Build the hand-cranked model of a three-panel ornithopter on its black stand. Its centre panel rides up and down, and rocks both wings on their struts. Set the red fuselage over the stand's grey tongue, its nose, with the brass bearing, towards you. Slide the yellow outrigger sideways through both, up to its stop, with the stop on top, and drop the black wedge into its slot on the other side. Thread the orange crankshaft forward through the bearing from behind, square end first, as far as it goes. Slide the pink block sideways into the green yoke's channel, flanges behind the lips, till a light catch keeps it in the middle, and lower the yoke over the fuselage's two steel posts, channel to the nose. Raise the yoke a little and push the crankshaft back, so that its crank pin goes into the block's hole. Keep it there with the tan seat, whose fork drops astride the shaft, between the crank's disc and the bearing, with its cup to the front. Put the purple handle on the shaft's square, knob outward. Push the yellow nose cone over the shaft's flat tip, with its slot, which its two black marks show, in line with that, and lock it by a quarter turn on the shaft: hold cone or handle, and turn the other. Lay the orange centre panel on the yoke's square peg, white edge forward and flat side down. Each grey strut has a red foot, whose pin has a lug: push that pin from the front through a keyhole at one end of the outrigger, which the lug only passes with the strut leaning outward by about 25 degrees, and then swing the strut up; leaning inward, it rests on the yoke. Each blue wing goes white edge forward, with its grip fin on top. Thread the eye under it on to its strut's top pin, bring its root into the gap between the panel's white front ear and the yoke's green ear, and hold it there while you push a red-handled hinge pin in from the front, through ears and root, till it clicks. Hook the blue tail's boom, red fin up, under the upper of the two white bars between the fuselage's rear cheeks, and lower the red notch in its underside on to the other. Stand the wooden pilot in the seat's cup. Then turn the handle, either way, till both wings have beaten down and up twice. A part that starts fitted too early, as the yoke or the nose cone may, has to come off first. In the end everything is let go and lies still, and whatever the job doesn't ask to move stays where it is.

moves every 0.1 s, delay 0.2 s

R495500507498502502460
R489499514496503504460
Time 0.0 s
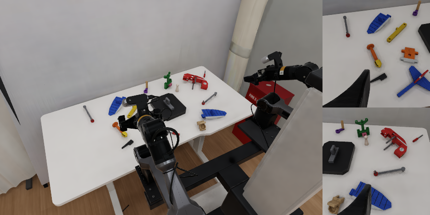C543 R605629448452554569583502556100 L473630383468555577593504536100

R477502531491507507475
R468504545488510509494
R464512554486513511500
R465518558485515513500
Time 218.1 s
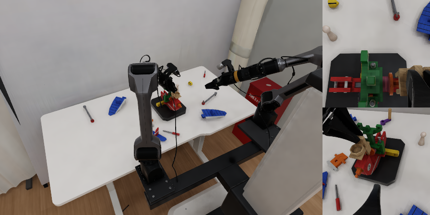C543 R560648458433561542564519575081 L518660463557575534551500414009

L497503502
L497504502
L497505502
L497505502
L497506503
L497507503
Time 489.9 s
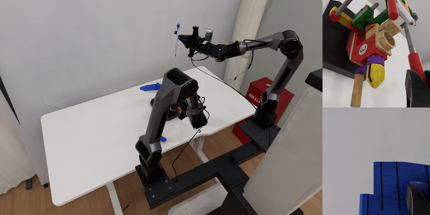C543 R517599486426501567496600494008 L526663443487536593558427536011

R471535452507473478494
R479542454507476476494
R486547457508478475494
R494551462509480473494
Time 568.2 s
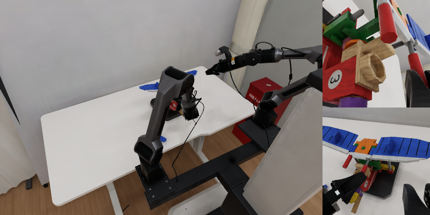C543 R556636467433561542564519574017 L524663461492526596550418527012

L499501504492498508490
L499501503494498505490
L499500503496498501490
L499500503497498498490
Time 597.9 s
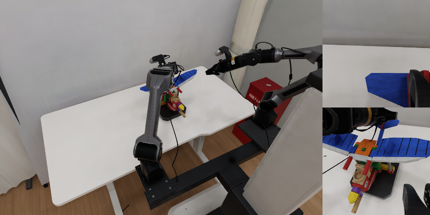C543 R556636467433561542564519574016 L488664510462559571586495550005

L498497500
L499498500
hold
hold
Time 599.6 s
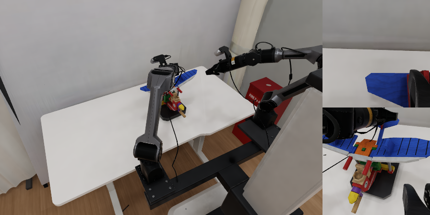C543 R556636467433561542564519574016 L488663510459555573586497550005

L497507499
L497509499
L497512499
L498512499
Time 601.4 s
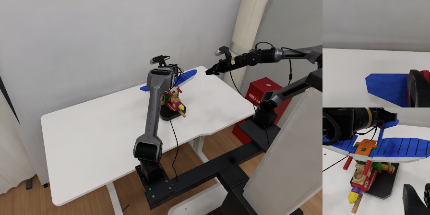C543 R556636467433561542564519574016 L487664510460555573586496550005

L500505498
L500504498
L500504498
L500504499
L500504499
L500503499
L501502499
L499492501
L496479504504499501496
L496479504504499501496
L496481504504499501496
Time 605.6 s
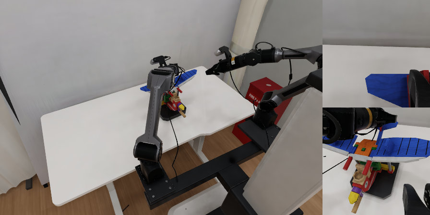C543 R556636467433561542564519574016 L488665509459557571586498551005

L499491501
L499492501
L499493501
L499495501
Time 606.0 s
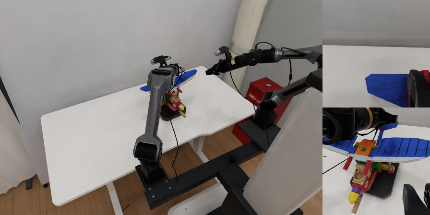C543 R556636467433561542564519574016 L488664509459557572586498551005

L499497500
L499498500
hold
hold
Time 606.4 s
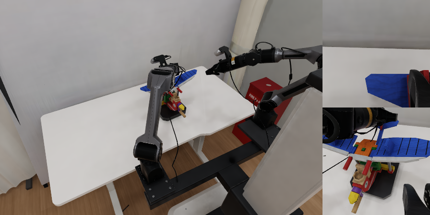C543 R556636467433561542564519574016 L488663509459556572586498551005

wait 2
L499498499502500500496
L498497499503499501496
L499498499
hold
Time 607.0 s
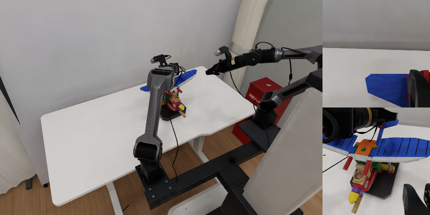C543 R556636467433561542564519574016 L488662509459555573586497551005

L500502498
L499503498
L499505498
L500506499
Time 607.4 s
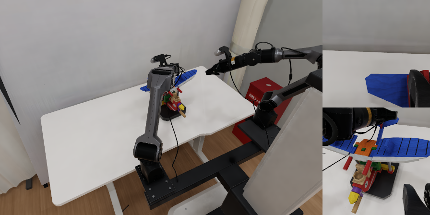C543 R556636467433561542564519574016 L488661509458554574586497551005

L500506500
L500506500
L500507499
L500508499
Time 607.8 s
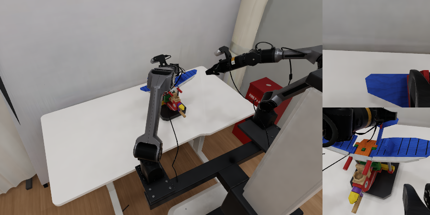C543 R556636467433561542564519574016 L488661509458553574586496551005

L499509499
L497509500
L498510500
L498510500
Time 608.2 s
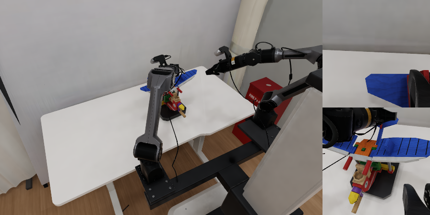C543 R556636467433561542564519574016 L488662509458553574586496551005

L498513500
L498516500
L498516500
L498514500
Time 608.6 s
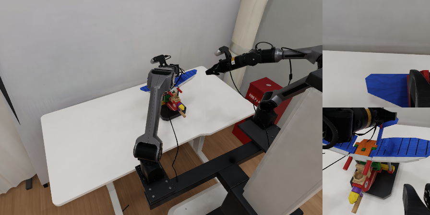C543 R556636467433561542564519574016 L488662509458552574586496551005

L498513500
L498511500
L498511500
L498511500
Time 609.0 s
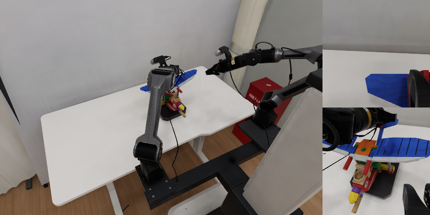C543 R556636467433561542564519574016 L488663509458552574586496552005

L498510500
L498509500
L499508500
L499508499
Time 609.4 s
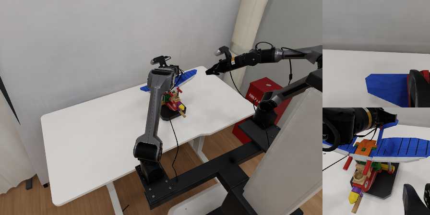C543 R556636467433561542564519574016 L488663509458552574586496551005

L499507499
L499507499
L500506499
L500505499
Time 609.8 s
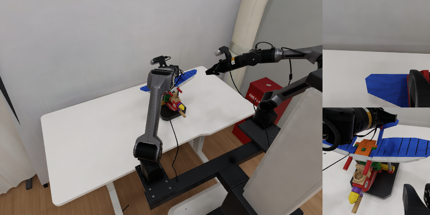C543 R556636467433561542564519574016 L488663509459553574586496551005

L500505499
L500504498
L500504498
L501503498
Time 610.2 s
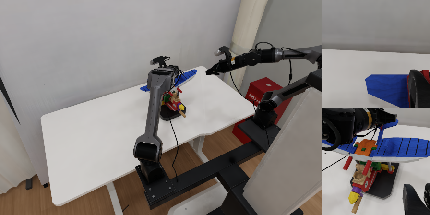C543 R556636467433561542564519574016 L487664510458553574586496551005

L500503499
L500503499
L500503499
L500502499
L500502499
L500502499
L500502499
L500502499
L500502499
L500502499
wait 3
L502498499
L503495499
L503491499
L501476502
L501473502
L501471502503500501496
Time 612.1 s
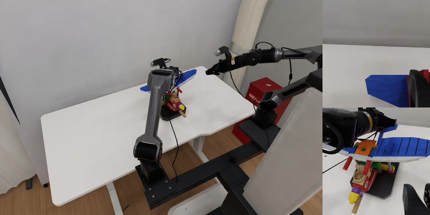C543 R556636467433561542564519574016 L488667509459555572586497551005

L501472502504500501496
L500473502504500501496
L500475502504500501496
L500477502504500500496
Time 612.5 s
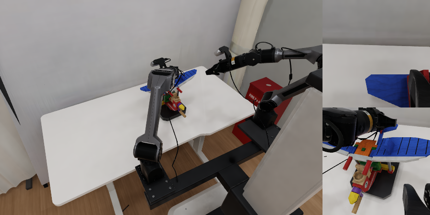C543 R556636467433561542564519574016 L488667509459556572586498551005

L500477502504500500496
L500477502504500500496
L500477502504500500496
L500477502504499500496
L500477502504499500496
L500477502504500500496
L500478502504500500496
L500480502504500501496
L500483503503500501496
L499487503503499500496
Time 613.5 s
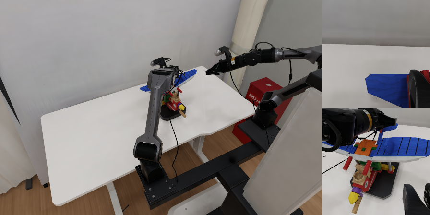C543 R556636467433561542564519574016 L488665508459556572586498550005

L498490504
L498492503
L499493503
L500496503
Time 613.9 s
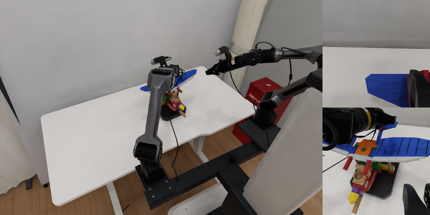C543 R556636467433561542564519574016 L488663508458554573586499551005

L500498503
hold
hold
L501502501
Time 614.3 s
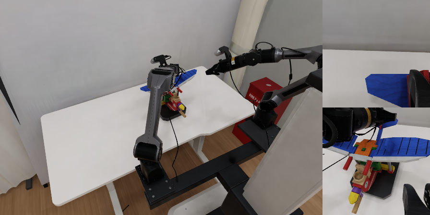C543 R556636467433561542564519574016 L488662509458554573586498551005

L502502500
L502502500
L502502500
L502502500
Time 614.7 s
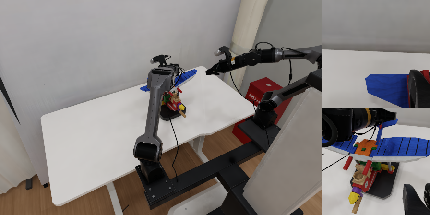C543 R556636467433561542564519574016 L487662509458553573586497552005

L501502500
hold
hold
hold
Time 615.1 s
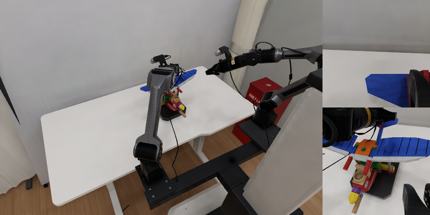C543 R556636467433561542564519574016 L488662509458553574586497551005

hold
L500500499
L500499499
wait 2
L500501499
L500502499
L498504499
L495504499500499500496
L496505499
L496505499
L500506499
